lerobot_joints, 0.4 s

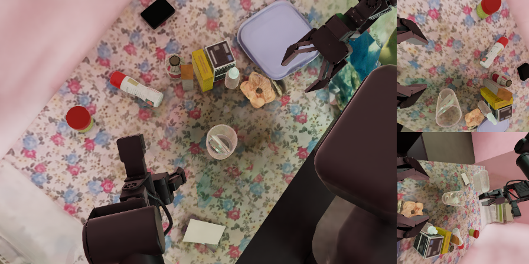R joints -32 -90 90 -121 -35 -17 17, 225 -199 178, 21 81 -55, 96 -26 -1, 69. L joints -11 37 -25 -123 45 89 -8, 339 145 126, 14 -39 -91, -69 -70 20, 75. Camera 205 189 1199, 12 -16 -98, -81 -59 0
{"right_j1.pos": -31.5, "right_j2.pos": -89.7, "right_j3.pos": 90.5, "right_j4.pos": -120.7, "right_j5.pos": -35.0, "right_j6.pos": -16.8, "right_j7.pos": 17.4, "right_grip.pos": 65, "left_j1.pos": -11.4, "left_j2.pos": 37.3, "left_j3.pos": -24.6, "left_j4.pos": -123.5, "left_j5.pos": 44.6, "left_j6.pos": 89.1, "left_j7.pos": -7.8, "left_grip.pos": 71}

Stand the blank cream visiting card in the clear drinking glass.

{"right_j1.pos": -33.7, "right_j2.pos": -100.1, "right_j3.pos": 87.2, "right_j4.pos": -130.4, "right_j5.pos": -34.1, "right_j6.pos": -2.7, "right_j7.pos": 20.1, "right_grip.pos": 66, "left_j1.pos": -8.9, "left_j2.pos": 33.2, "left_j3.pos": -19.8, "left_j4.pos": -108.0, "left_j5.pos": 106.9, "left_j6.pos": 83.4, "left_j7.pos": 60.9, "left_grip.pos": 70}
